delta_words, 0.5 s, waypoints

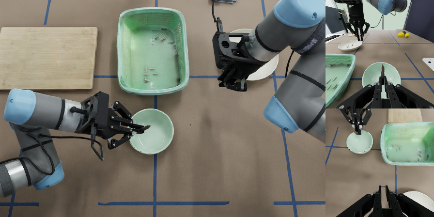R 178 677 335, -25 97 -1, -7 -1 100, 16. L -59 717 204, 82 58 -1, -1 0 -100, 11. Camera 796, 1 94 35, 100 -1 0

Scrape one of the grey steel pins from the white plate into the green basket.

R left 149 down 5 near 117 tipnear 1 cw 4 tipleft 19 close 16 L right 0 close 10
